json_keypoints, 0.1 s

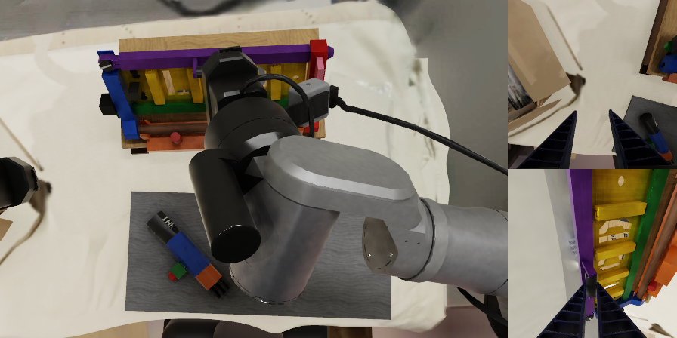R 476 39 192, 65 20 -74, -74 -6 -67, 15. L 340 300 143, 20 6 -98, 26 -97 0, 44. Camera 304 1 749, 10 -3 -100, 0 -100 3
{"right": {"points": [398.4, 15.1, 280.8, 488.8, 39.9, 203.9, 463.2, 37.7, 180.9]}, "left": {"points": [316.8, 293.3, 260.5, 348.9, 269.1, 143.0, 332.1, 331.1, 143.2]}}

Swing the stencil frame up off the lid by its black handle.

{"right": {"points": [373.4, 15.6, 286.7, 457.6, 40.6, 204.4, 442.7, 39.2, 191.1]}, "left": {"points": [316.9, 293.3, 260.7, 349.0, 269.0, 143.1, 332.2, 331.2, 143.3]}}
